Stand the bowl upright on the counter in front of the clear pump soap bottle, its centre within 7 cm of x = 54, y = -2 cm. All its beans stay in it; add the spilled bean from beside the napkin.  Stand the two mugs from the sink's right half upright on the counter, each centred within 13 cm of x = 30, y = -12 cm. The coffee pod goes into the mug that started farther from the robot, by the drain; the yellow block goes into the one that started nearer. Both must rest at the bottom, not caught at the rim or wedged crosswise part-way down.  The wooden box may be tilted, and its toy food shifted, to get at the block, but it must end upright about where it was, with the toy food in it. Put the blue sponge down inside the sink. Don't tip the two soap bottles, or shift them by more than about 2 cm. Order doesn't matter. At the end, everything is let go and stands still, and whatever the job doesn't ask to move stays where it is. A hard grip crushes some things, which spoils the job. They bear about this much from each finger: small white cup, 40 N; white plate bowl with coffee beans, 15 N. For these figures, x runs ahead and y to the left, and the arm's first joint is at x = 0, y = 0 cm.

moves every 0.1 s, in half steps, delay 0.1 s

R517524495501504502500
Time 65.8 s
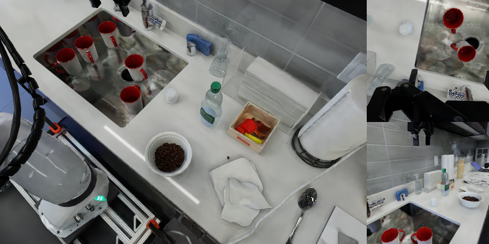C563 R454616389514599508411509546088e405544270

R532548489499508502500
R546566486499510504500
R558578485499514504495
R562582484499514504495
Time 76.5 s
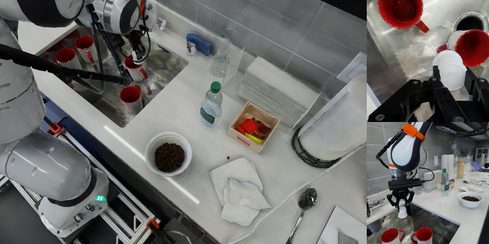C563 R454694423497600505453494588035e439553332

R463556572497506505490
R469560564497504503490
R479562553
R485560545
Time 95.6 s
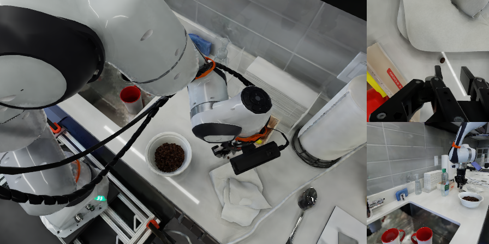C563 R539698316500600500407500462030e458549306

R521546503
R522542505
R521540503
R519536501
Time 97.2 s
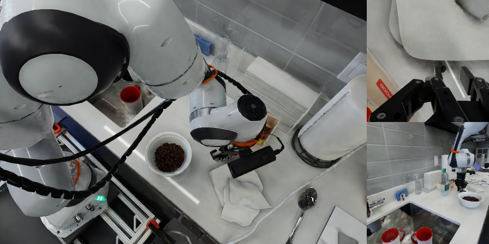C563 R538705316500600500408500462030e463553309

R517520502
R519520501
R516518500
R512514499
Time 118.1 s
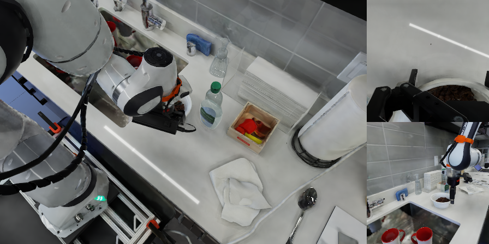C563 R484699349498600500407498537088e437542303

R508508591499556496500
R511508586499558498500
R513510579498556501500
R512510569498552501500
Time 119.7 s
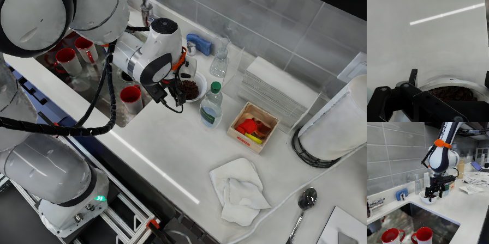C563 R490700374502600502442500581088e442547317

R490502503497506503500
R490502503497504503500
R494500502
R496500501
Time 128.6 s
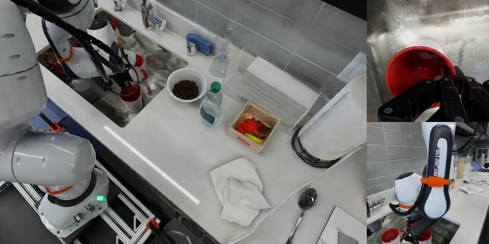C563 R438727400505600494431508572010e430564348

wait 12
R501478498
R501456498
R501424496500502500490
R500394494498506501491
R502358485498512501491
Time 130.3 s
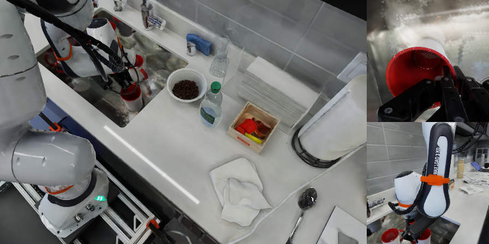C563 R438724401506600495432508573009e430561344

R501328479499520502491
R497354474499516502491
R498348463499520502491
R500346452497522503491
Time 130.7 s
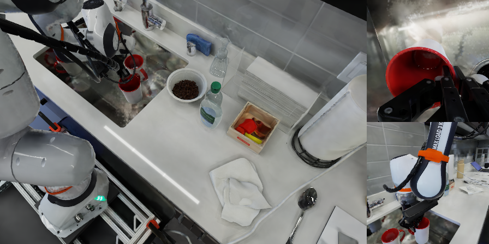C563 R440707402506600495437508577009e429552332

R511338439497530503491
R506370447499524504491
R512366437501526504491
R523380415501530504491
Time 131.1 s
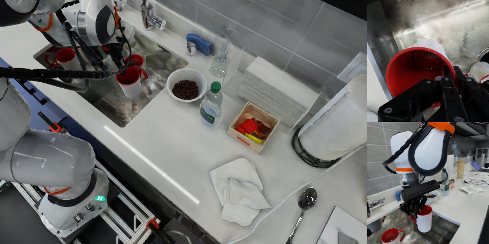C563 R443690398506600493447509584009e427545317

R538382395499538502491
R546404386501536502491
R548426386501532504491
R543448389503528503491
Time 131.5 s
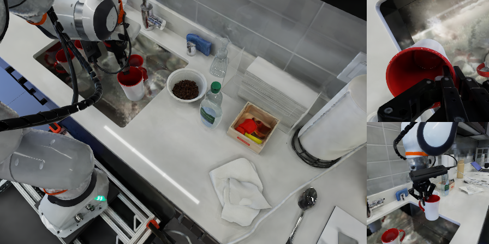C563 R452678386505600492461509592009e426541302

R523464417501520504491
R523472422501518504491
R529476422501516502491
R539478413501518502491
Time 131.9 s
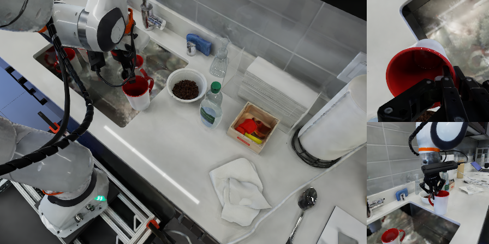C563 R458677375503600492470509595009e425539292

R531476430502512501491
R536476426502512499491
R540476425502512499491
R548476417502512499491
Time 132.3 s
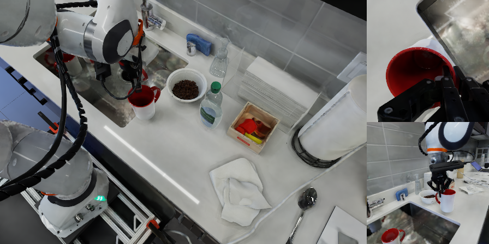C563 R464677366502600491478509597009e424539286

R536476432502508501491
R540478431502508501491
R541478429502510501491
R551480420502512499491
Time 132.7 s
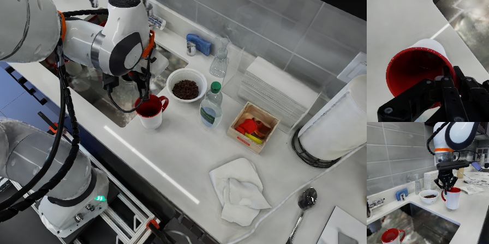C563 R472677357501600491485509599009e423540282

R539478436502508499491
R541478435502508501491
R543480435502508501491
R553480426502512501491
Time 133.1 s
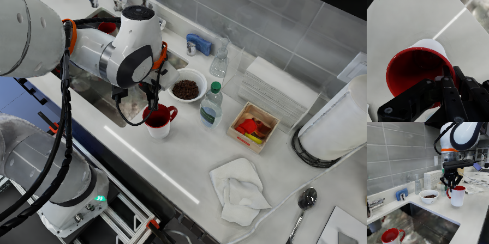C563 R479677348501600491492509599009e422540279

R540480440502508499491
R542482441502506499491
R544482441502506499491
R554484432502506501491
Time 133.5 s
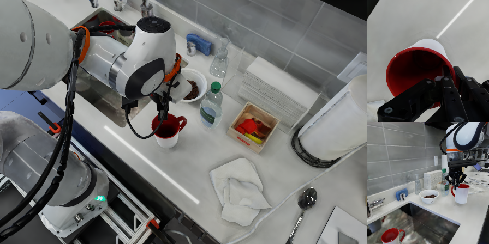C563 R487678339500600491498509600009e421540278

R544482447
R550484447502506499491
R554486448502506499491
R560488447502508499491
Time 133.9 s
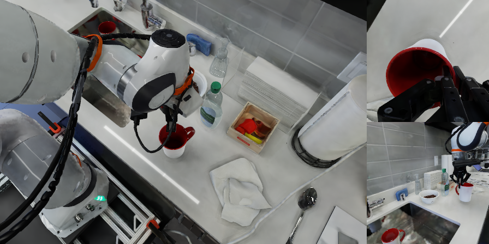C563 R494678331499600491503509600009e421540277

R553490457
R548498462500506500491
R542502470499508498491
R538506473499508498491
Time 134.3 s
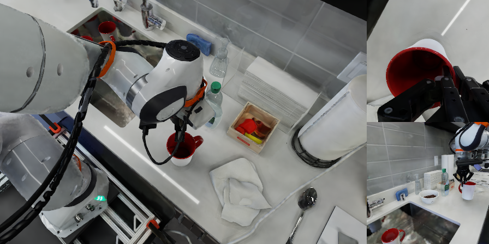C563 R500678324499600492509508599009e423540278

R533506477499506498491
R525508485
R519508493
R514508496
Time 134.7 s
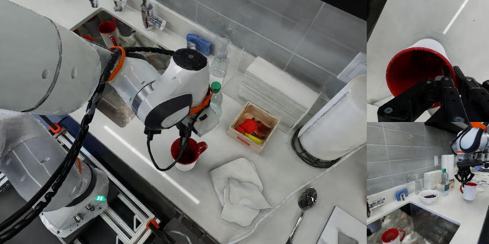C563 R503681322499600492512508599009e426540281

R512508499
R512502499
R510496499
R510492499
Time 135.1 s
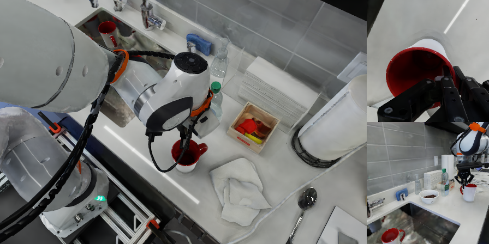C563 R503683321499600491512509599009e428540283

R510488499
R510490499
R510492499
R508496500
R506500498
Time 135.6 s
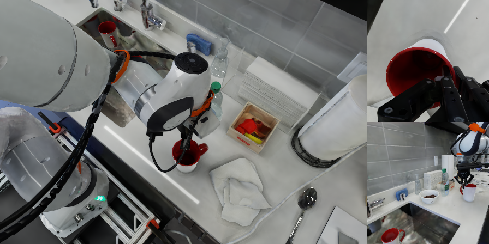C563 R503683321499600491512509599009e428540283

R506500498502498501523
R504498499502498501523
R504496499502498501523
R502496499502498501521
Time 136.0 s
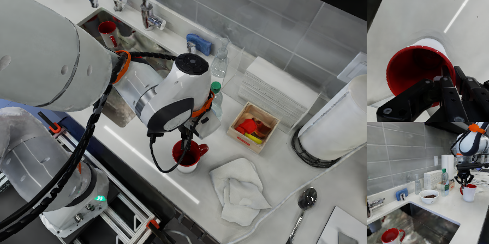C563 R504683321500600491512509599020e429540284

R500498500501500502512
hold
hold
hold
